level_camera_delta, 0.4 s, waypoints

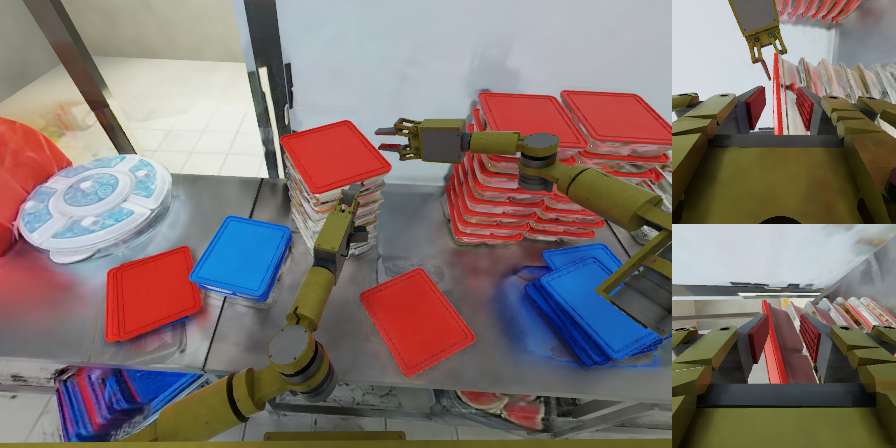R 122 480 703, -81 31 50, 27 95 -15, 34. L 39 474 484, 28 12 95, -3 99 -12, 36. Base. Head 0 49. Camera 810, 0 76 65, 100 0 0

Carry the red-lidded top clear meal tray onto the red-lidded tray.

R500500500500500500501 L421510475506512498501 B500500500 E500500
